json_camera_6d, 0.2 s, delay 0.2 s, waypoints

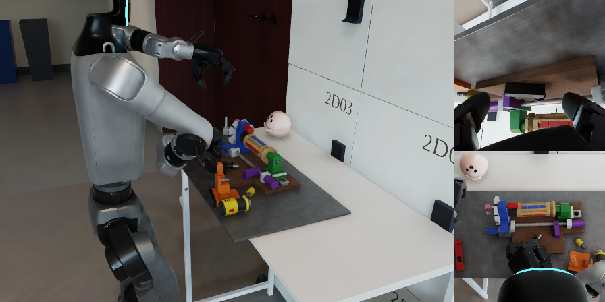R -28 29 1113, 72 66 22, 10 -40 91, 74, tips -20 39 128, -22 126 126, -50 44 59. L -35 -196 1230, 16 90 41, 98 -19 4, 50, tips 13 53 125, 14 112 132, 46 41 54. Camera 514, 1 -92 -40
{"right": {"position": [-0.028, 0.029, 1.113], "rotation": [-0.689, 0.632, 0.355, 0.098, -0.404, 0.910], "gripper": 0.074, "thumb": [-0.020, 0.039, 0.128], "index": [-0.022, 0.126, 0.126], "middle": [-0.050, 0.044, 0.059]}, "left": {"position": [-0.035, -0.196, 1.230], "rotation": [-0.119, -0.399, 0.909, 0.980, -0.193, 0.044], "gripper": 0.050, "thumb": [0.013, 0.053, 0.125], "index": [0.014, 0.112, 0.132], "middle": [0.046, 0.041, 0.054]}}

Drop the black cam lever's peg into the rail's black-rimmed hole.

{"right": {"position": [-0.020, 0.035, 1.115], "rotation": [-0.689, 0.628, 0.361, 0.111, -0.401, 0.909], "gripper": 0.080, "thumb": [-0.020, 0.040, 0.128], "index": [-0.021, 0.124, 0.126], "middle": [-0.050, 0.044, 0.058]}, "left": {"position": [-0.035, -0.195, 1.231], "rotation": [-0.126, -0.403, 0.907, 0.981, -0.189, 0.053], "gripper": 0.056, "thumb": [0.012, 0.054, 0.125], "index": [0.014, 0.111, 0.132], "middle": [0.046, 0.041, 0.054]}}
